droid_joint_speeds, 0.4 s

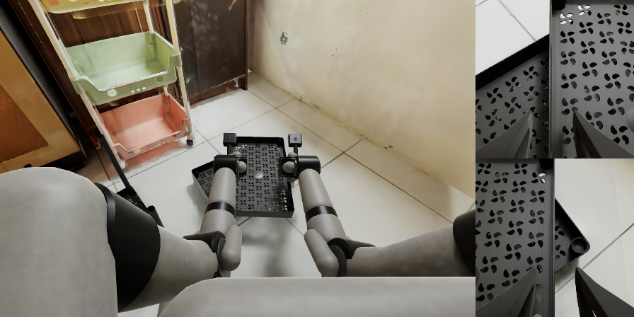R joints -1 -17 4 -78 -15 41 1, 640 -125 126, 68 -3 -73, -4 -100 0, 35. L joints -3 -18 2 -73 -16 39 0, 647 87 125, 68 -3 -73, -4 -100 1, 36. Torso joints 35. Base. Camera 65 60 759, 70 0 -71, 0 -100 0

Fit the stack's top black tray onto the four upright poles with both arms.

[-0.03, -0.09, 0.14, 0.17, -0.17, -0.18, -0.05, 0.60, -0.08, -0.02, 0.09, 0.26, -0.02, -0.18, 0.00, 0.60, 0.000, 0.000, 0.000, 0.000]
